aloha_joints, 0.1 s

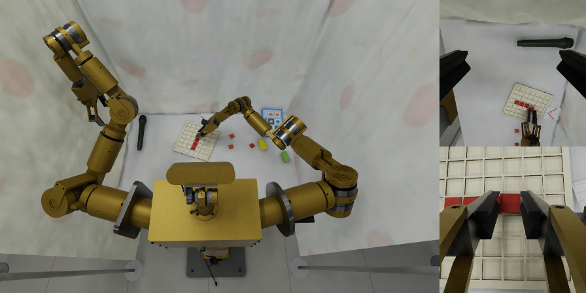R joints -33 92 56 -41 46 68 -33, 511 80 44, 13 52 -85, 93 -35 -8, 24. L joints -35 108 -152 -64 114 134 -40, 404 467 392, 0 3 -100, 100 2 0, 91. Camera -200 -48 1248, 46 0 -89, -1 -100 -1
[-0.605, 1.880, -2.653, -1.120, 1.993, 2.340, -0.705, 1.00, -0.584, 1.600, 0.977, -0.722, 0.811, 1.192, -0.575, 0.26]

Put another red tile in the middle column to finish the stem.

[-0.605, 1.880, -2.653, -1.120, 1.993, 2.340, -0.705, 1.00, -0.583, 1.601, 0.977, -0.721, 0.811, 1.192, -0.575, 0.22]
